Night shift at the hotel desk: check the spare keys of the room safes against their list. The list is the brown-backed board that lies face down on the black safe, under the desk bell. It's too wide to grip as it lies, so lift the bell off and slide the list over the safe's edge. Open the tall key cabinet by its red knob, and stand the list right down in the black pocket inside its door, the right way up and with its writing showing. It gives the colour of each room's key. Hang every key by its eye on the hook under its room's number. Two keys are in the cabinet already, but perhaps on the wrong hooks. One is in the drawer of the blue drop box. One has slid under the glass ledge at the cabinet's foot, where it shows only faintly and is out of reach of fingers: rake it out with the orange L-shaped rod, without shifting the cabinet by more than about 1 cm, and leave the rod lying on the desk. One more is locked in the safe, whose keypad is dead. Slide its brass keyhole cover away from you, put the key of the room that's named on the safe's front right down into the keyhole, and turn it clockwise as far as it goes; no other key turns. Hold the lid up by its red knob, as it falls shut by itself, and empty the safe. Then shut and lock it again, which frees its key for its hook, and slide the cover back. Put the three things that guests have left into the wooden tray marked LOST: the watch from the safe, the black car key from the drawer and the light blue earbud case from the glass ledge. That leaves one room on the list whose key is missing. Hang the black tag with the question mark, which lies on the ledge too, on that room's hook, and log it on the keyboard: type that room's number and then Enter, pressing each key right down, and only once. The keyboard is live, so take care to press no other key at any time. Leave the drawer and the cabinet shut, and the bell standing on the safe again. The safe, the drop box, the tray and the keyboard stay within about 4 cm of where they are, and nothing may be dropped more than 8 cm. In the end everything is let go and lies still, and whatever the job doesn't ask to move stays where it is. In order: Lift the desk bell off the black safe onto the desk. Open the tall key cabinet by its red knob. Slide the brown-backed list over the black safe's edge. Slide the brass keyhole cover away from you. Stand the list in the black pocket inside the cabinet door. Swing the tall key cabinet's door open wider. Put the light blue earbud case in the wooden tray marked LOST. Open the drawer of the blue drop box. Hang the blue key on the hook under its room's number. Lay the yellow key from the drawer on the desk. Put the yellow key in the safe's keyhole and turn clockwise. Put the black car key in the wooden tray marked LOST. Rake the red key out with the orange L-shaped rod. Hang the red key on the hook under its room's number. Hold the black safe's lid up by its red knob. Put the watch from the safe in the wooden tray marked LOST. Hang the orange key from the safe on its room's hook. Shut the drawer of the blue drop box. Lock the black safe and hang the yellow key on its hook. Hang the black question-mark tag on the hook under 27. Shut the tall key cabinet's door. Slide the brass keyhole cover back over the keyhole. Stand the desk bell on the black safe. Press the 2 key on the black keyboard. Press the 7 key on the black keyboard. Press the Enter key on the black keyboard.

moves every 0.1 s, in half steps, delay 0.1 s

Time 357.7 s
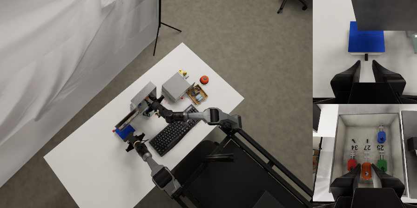C573 R477806349439547564429501430025 L450846285464586535570500571029

L523498478496500496500
L523498478496500496500
L520502481496500496500
L518506484496500496500
L515508487494500495500
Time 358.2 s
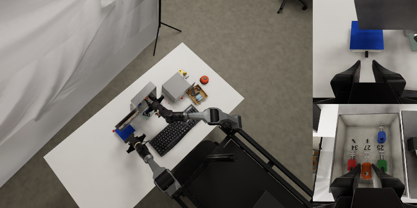C573 R477806349439547564429501430025 L451844283464586535570500572029

L514508488494500495500
L514508488496500496500
L511506491
L510504492
L508504494
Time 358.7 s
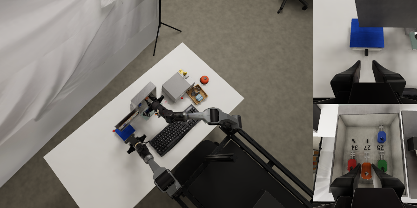C573 R477806349439547564429501430025 L452844282465587534570500572029

L506504497
L504502498
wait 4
R499500504
R495502509
R493504510
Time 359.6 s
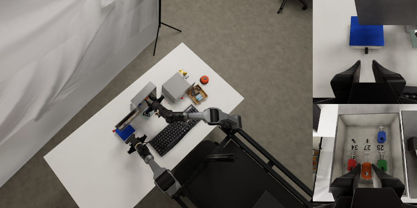C573 R477806349439547563429501430025 L453845282465588534570500572029

R495504512
R496504510
R498502509
R499502507
R502502507
